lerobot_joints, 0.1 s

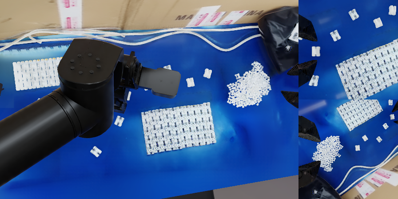R joints 28 -57 3 -134 -4 56 42, 266 -285 141, 18 29 -94, 86 -51 0, 43. L joints -31 34 -75 -95 -23 33 -58, 301 61 14, -9 -24 -97, -94 35 0, 41. Camera 184 179 851, 11 -20 -97, -14 -97 19
{"right_j1.pos": 28.2, "right_j2.pos": -56.5, "right_j3.pos": 2.9, "right_j4.pos": -134.2, "right_j5.pos": -4.1, "right_j6.pos": 56.0, "right_j7.pos": 41.6, "right_grip.pos": 46, "left_j1.pos": -31.4, "left_j2.pos": 33.7, "left_j3.pos": -75.0, "left_j4.pos": -95.2, "left_j5.pos": -23.2, "left_j6.pos": 33.3, "left_j7.pos": -57.6, "left_grip.pos": 44}

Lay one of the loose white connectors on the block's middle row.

{"right_j1.pos": 28.2, "right_j2.pos": -56.5, "right_j3.pos": 2.9, "right_j4.pos": -134.2, "right_j5.pos": -4.1, "right_j6.pos": 56.0, "right_j7.pos": 41.6, "right_grip.pos": 48, "left_j1.pos": -31.3, "left_j2.pos": 33.4, "left_j3.pos": -75.1, "left_j4.pos": -94.6, "left_j5.pos": -23.1, "left_j6.pos": 32.9, "left_j7.pos": -57.4, "left_grip.pos": 43}
